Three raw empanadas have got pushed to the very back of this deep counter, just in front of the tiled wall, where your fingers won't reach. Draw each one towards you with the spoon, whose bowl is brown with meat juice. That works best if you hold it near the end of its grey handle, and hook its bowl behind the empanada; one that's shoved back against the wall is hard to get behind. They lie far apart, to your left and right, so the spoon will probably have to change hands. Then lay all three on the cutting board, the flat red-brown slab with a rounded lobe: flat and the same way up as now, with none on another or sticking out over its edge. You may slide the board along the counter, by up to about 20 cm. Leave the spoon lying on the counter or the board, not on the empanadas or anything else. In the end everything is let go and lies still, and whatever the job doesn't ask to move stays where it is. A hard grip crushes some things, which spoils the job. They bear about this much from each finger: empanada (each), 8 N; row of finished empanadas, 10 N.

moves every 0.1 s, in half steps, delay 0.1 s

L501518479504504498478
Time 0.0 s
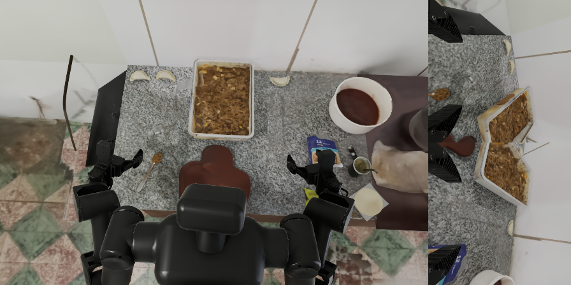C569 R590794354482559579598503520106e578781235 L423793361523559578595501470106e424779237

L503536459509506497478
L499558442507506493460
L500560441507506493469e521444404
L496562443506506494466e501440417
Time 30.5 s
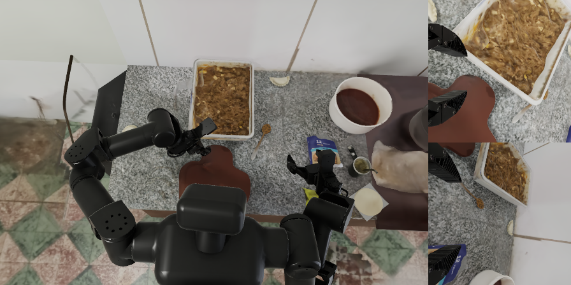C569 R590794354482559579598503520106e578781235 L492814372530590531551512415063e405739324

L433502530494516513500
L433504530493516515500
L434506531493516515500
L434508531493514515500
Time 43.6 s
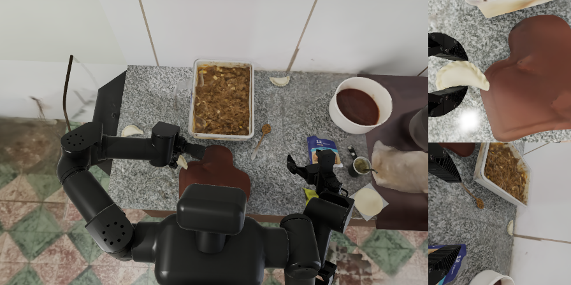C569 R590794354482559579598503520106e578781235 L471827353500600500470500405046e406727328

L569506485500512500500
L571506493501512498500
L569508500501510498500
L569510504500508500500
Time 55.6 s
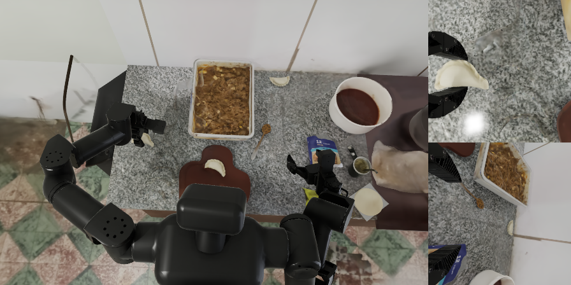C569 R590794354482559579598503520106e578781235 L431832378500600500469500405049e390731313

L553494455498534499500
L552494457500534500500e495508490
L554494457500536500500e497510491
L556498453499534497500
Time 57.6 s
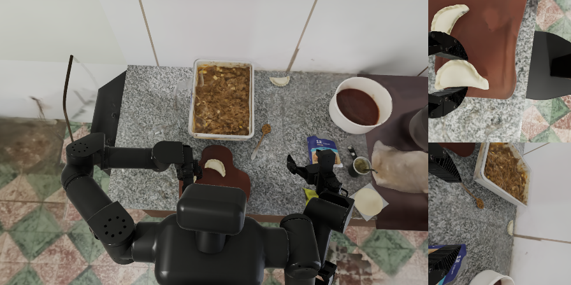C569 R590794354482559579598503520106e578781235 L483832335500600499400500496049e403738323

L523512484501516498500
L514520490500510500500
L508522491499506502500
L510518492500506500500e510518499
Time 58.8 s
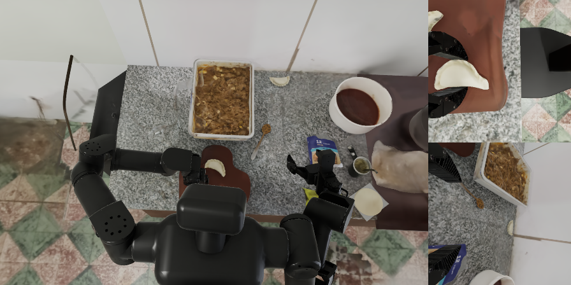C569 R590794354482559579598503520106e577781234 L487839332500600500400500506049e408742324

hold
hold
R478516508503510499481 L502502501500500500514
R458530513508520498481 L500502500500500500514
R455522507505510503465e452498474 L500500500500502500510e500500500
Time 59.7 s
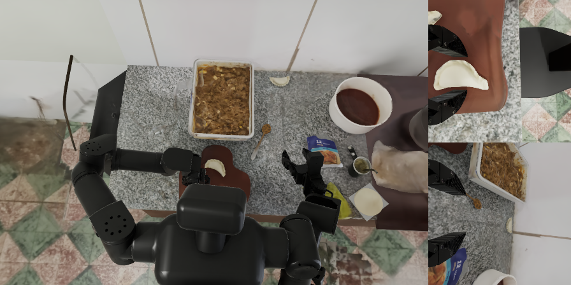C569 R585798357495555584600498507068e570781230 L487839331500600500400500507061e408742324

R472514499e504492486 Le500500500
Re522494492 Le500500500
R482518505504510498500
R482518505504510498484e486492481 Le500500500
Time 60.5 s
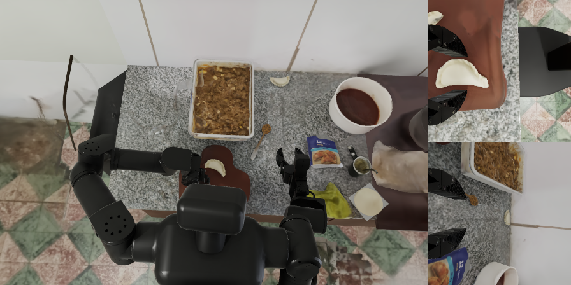C569 R576803358502552585600500498053e566779224 L487836332500600500400500507061e407741324

R482518505504510498500 L499468502
R480520506504512498500 L500466500
R452538505502512504490e493494488 L485458512
R456540512507520500490e495496492 L462452514
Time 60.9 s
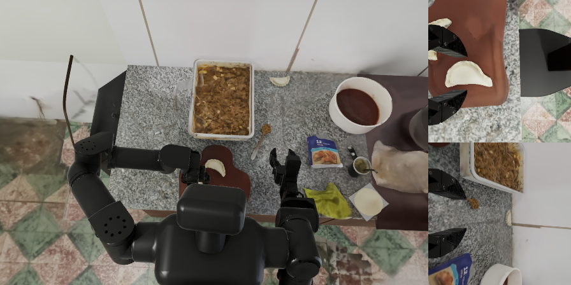C569 R573807361513548587599498486048e564778222 L484829332499600499400500507061e404738324

R460538503502508501488e503496495 L473466516e473476490
R459538504502508501492 L470476517
R462540511507518497495 L451476516
R458536506503510502500e503504509 L466482519e474478485
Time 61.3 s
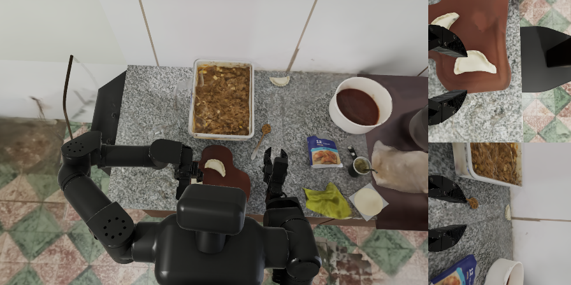C569 R566815362522545586597499476038e563778223 L476824336499600500400499507061e398733320

R460536507503510502500e516508515 L468482517
R465540513507516497500 L452476519
R445556512506516502500 L439474527
R464534508504508500500e503512525 L466484519e479484484
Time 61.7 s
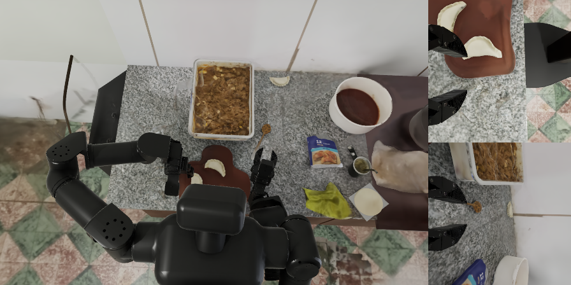C569 R559823364531541585594499466038e561781227 L467820339499600500400499507061e392728316

R466536509503510499500e512516534 L466484519
R482520510504508498500e515512529 L477488509e486488489
R463534509504508500500 L464484519
R465538513508516498500 L451480521
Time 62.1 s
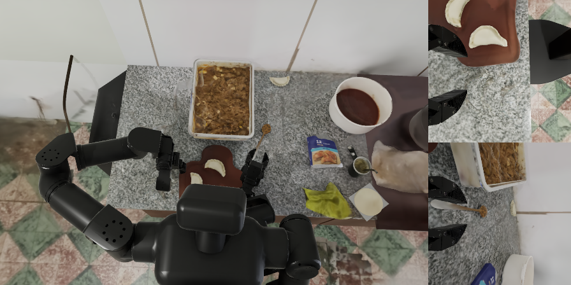C569 R556827365538538584591499459038e560783232 L462818341500600500400500508061e388725313

R466534509502508501500e494514539 L438478529
R485512505e532510528 L440478530
R501496506 L440480530
R496498502 L440482530
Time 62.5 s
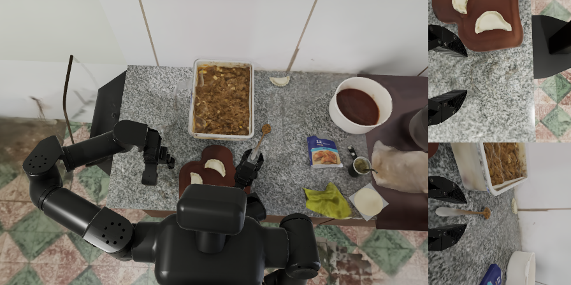C569 R552832366541538583590500456038e561785237 L447814347499600500400499508061e384722308

Re534504517 L465488518
Re546504525 L469488515
R497496505 L466488516
L463488521
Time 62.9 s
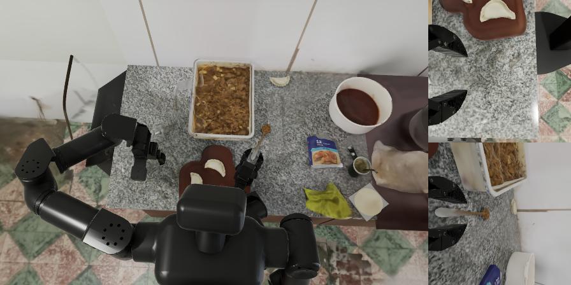C569 R551831366541537584590500456038e566785240 L440812350499600499400500507061e382720305

Re539502525 L480492513
Re551502531 L484494511
R501496503 L482494510
L481494511
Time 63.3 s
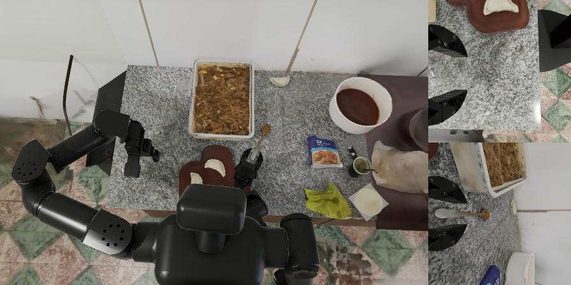C569 R551831366540537584590500457038e570785242 L435811352499600500400499507061e381719304

R504502498 L486494510
R504502498e538500527 L488494507
Re538500529 L491494506
L491496506
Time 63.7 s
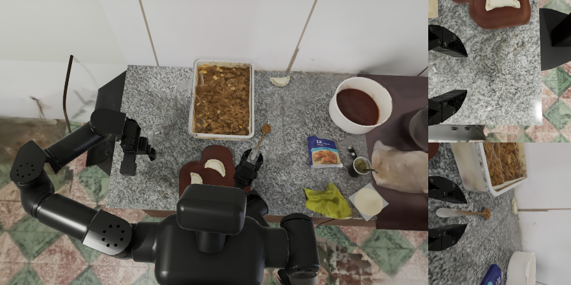C569 R551831366540537584590500456038e573785244 L433810353499600500400499507061e380719303

R501504498 L490496508
R502504497 L490496508
Re521498516 L495496504
Re518498516 L499496502
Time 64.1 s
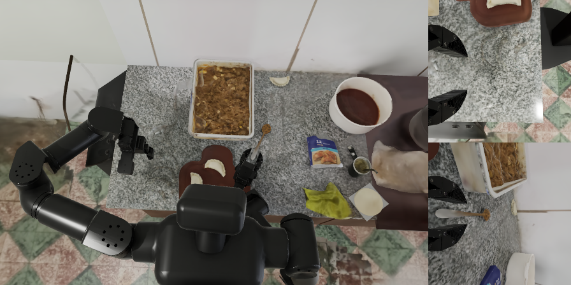C569 R551831366541538583590500456038e575785245 L431810354499600500400499507061e380719303

hold
L503498502
hold
hold
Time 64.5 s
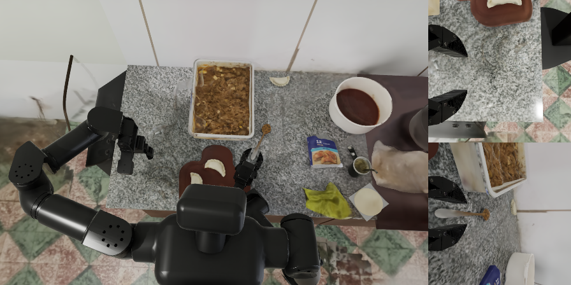C569 R551831366540538583590500456038e576785246 L431810354499600500400499507061e380719303

hold
hold
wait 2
R497514501
R496526500500502500500
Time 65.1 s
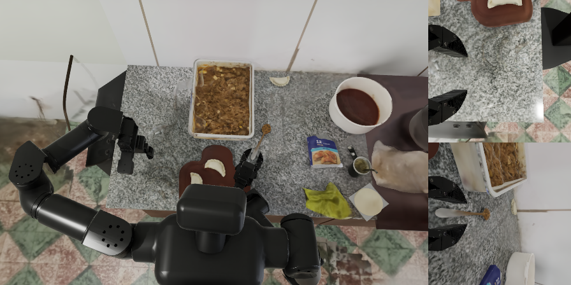C569 R552832366541537583590500456038e576785247 L432810354500600500400500507061e380718303

R493530500
R494518501
R497514501e506502516
R494512501e509502520
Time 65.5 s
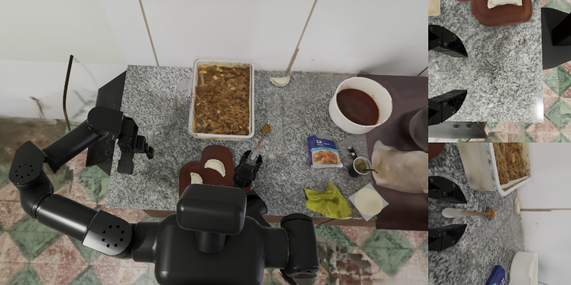C569 R551837366541538583589500455038e575786248 L432810354500600500400500507061e380718303

R499512502
R499512502
R497508501
R496506500
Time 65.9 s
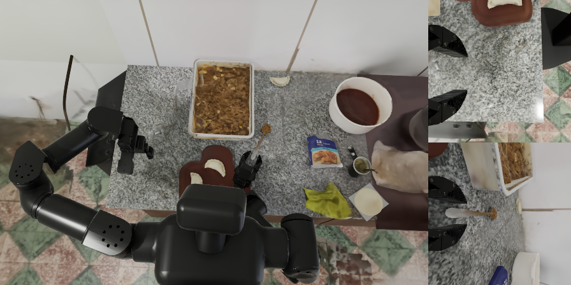C569 R551839366542538583589500455038e576786250 L432810354500600500400500507061e380718303

R494508501e505500515
R496510502e507500519
R498504503501500498463
R498504499500500500463
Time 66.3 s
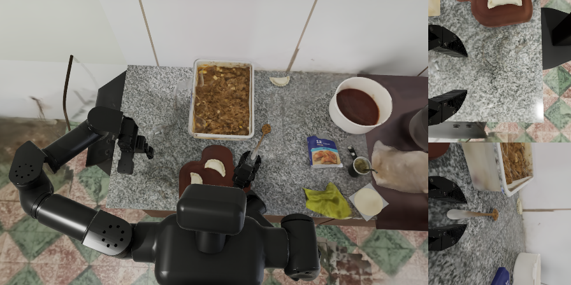C569 R551840366542537583589500455027e576786252 L432810354500600500400500507061e380718303

R499506497497500501474
R499504497497500501484
R499504497498500499484
R500504496500500500484
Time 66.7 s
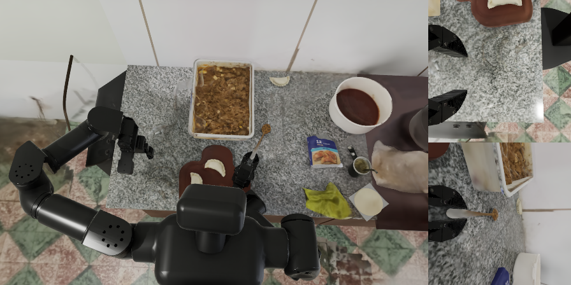C569 R551840366542537583589500455018e576786252 L432810354500600500400500507061e380718303

R502504497
R499504497
R499504497
R499504497
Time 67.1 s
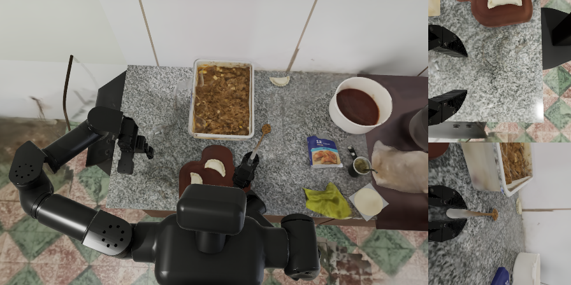C569 R551840366542537583589501455018e577786252 L432810354500600500400500507061e380718303

R499504497
R499504497
R499504497
R499504497
R501474498
R504444498
R525434509499498502490
R547444516496496502490
R556456531494494501490
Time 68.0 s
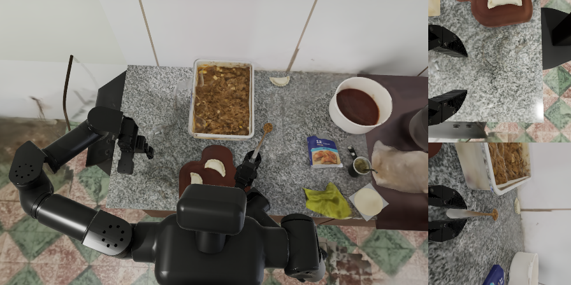C569 R555832366540541582590499457018e584783252 L432810354500600500400500507061e380718303

R550460544493490503490
R545458555494490501490
R545454560496492502490e533486526
R538454563493492503490e525488531
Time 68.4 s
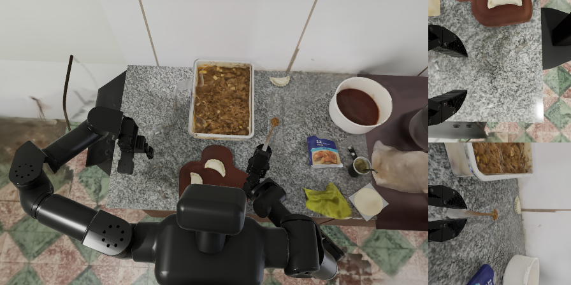C569 R564828374533549581593497464018e594779256 L432810354500600500400500507061e380718303

R541454562493492503490
R538450567496490502490
R539452565494492501490
R536454566494492501490
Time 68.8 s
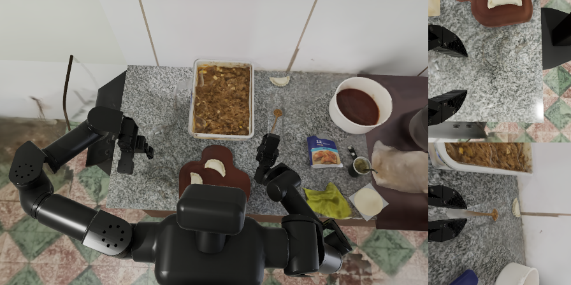C569 R571822386525558578596497471018e600776265 L432810354500600500400500507061e380718303

R536454569494492501490
R538456567493492500490
R536454569494492501490
R536456569493492503490e506480561
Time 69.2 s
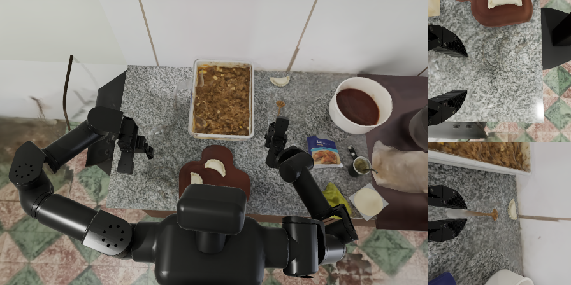C569 R576817396519564575597497478018e603772275 L432810354500600500400500507061e380718303

R535458568492492502490e501478565
R531458570493492503490
R530460572493490503490
R530464572492492502490
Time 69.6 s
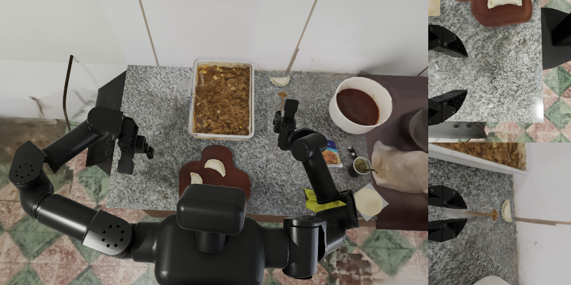C569 R582813408512570570599497486018e604766289 L432810354500600500400500507061e380718303

R527464572492492502490
R519470574491490503490
R519474574492490502490
R510478547
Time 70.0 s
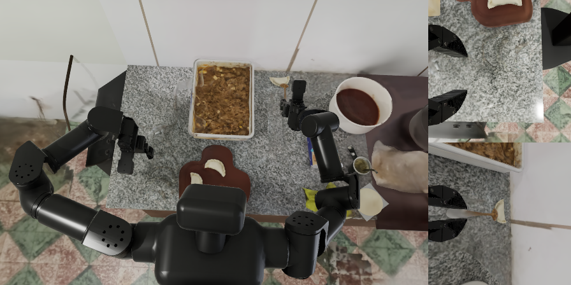C569 R587810421506577564600498493018e602757303 L432810354500600500400500507061e380718303

R503484543497496501490
R500496545493494503490
R502486549496496502490
R501484532
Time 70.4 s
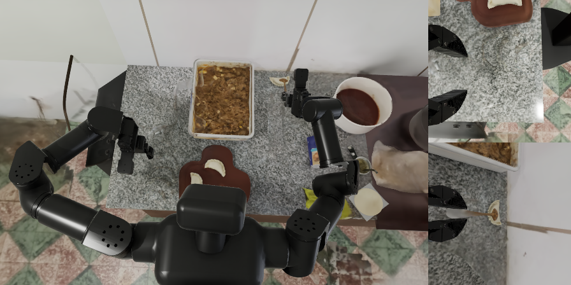C569 R588809429503579561600499496018e599750313 L432810354500600500400500507061e380718303

R500490526498496499490
R499494528
R499488528500498500490
R496490524499498502490
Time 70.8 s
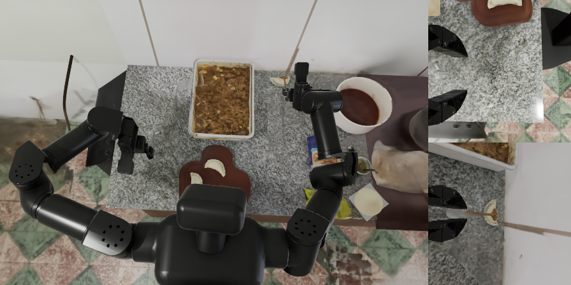C569 R588809433501581559600500498018e596745318 L432810354500600500400500507061e380718303

R500490522
R499488521500498500490
R498490518
R497488519
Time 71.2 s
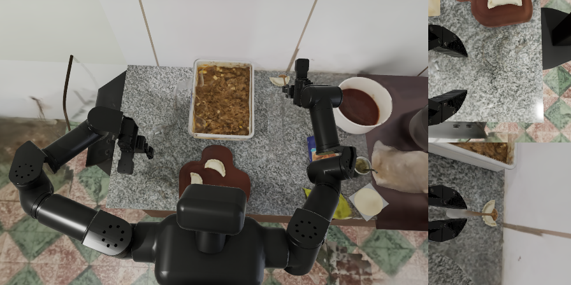C569 R588809435501582557600500499018e593742321 L432810354500600500400500507061e380718303

R497490519502498501490
R497490515
R500488512
R497490508
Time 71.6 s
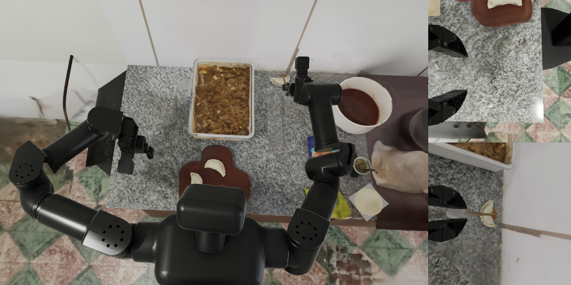C569 R589809436500582557600501500018e592740322 L432810354500600500400500507061e380718303

R496490507
R496490507
R498492506
R501494506
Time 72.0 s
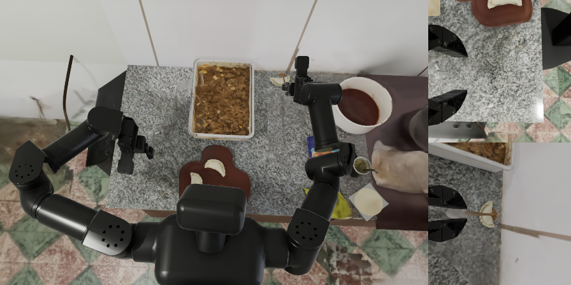C569 R588809437500582557600500500018e592740323 L432810354500600500400500507061e380718303

R500494504
R498496503
R499498502
hold
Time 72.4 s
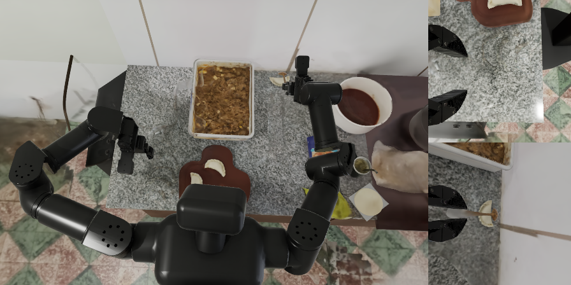C569 R588809438500581558600500500018e590740324 L432810354500600500400500507061e380718303

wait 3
R497520508498498499490
R496542514
R494542501494500498490
R500530488489500498490
R503500469482500498490
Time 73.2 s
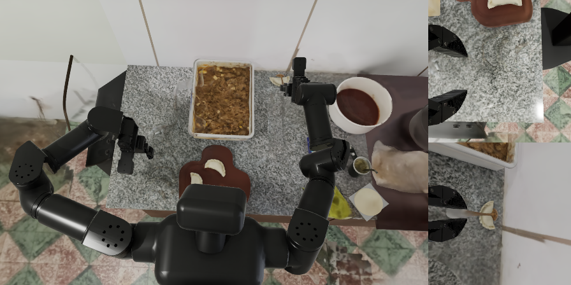C569 R587815438499583555600500501018e587738326 L432810354500600500400500507061e380718303

R502482449475500498490
R505474441474500500490
R505478437474502500490
R507482433474502500490
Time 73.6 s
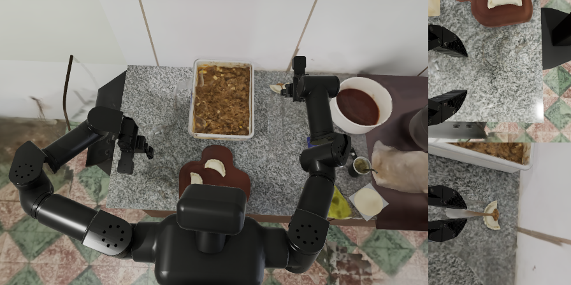C569 R587811424499593537600500501018e586731328 L432810354500600500400500507061e380718303

R507484433474500500490
R507486433473500497490
R503486433473500497490
R500492433478500500490
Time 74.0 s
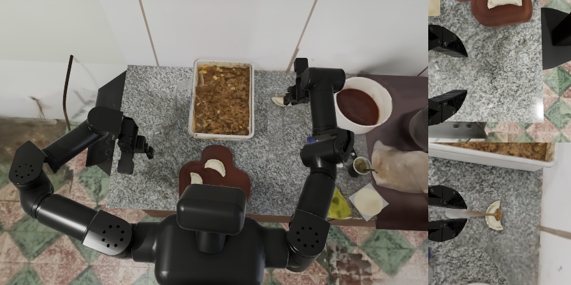C569 R587808411499598519600500502018e587727329 L432810354500600500400500507061e380718303

R504496431481502500490
R512504429489502498490
R523508424496500495490
R520516418e581566433
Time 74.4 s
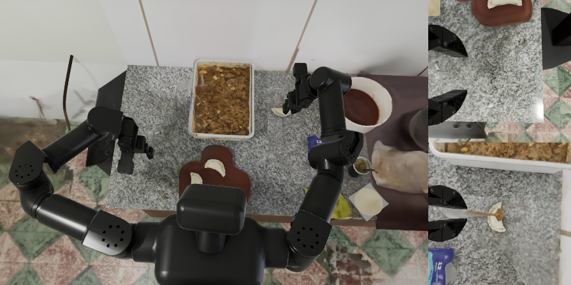C569 R586806400499599514600501501018e594730324 L432810354500600500400500507061e380718303

R513518418
R510518426
R507516431
R507516433e561500439
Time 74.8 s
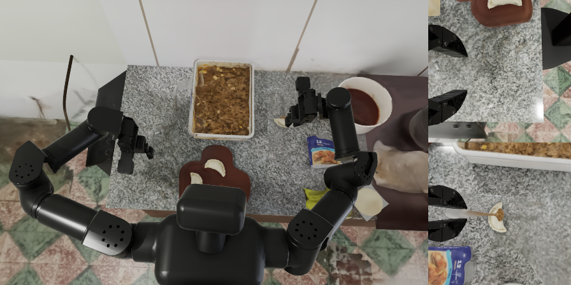C569 R587808386499599514600501501018e608738312 L432810354500600500400500507061e380718303

R508514436e559486443
R510508447496498495490
R506506461
R504488483
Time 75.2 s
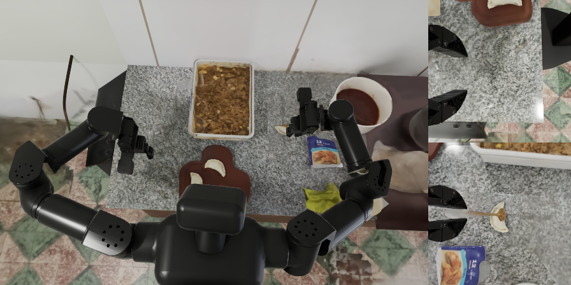C569 R587808376499599513600501501018e616736304 L432810354500600500400500507061e380718303

R504470500e509466504
R505444508e512450508
R510428507
R509456504
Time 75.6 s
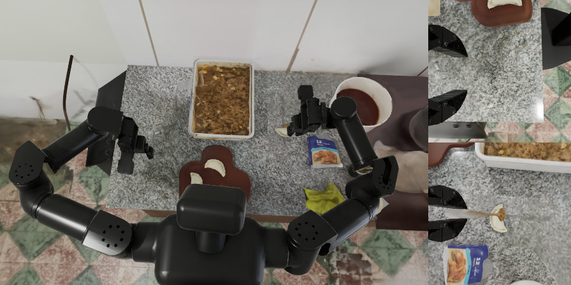C569 R587798377499599512600501501018e618732304 L432810354500600500400500507061e380718303

R506488502
R505502496
R504500498
hold
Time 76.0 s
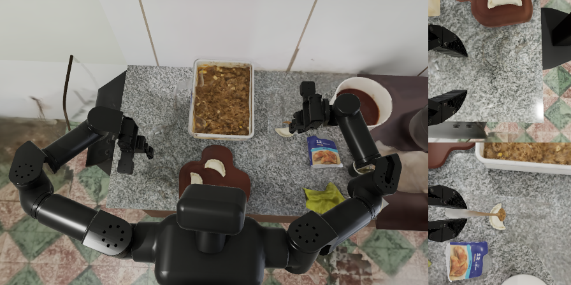C569 R588797377500599513600500501018e619731302 L432810354500600500400500507061e380718303

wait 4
R488522504516500501490
R474544507532498502490
R460556500537496502490
R458558499537496502490
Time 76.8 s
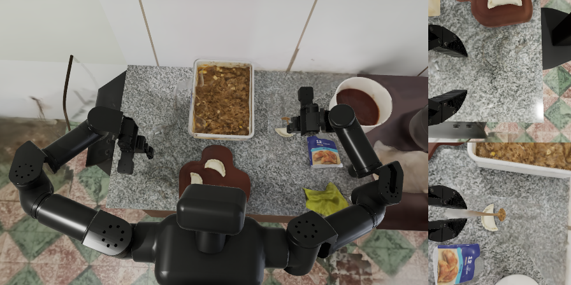C569 R584805380500593536600499501018e623735293 L432810354500600500400500507061e380718303

R456560498536496504490
R457560496536496504490
R458562494536496504490
R458564492536496504490
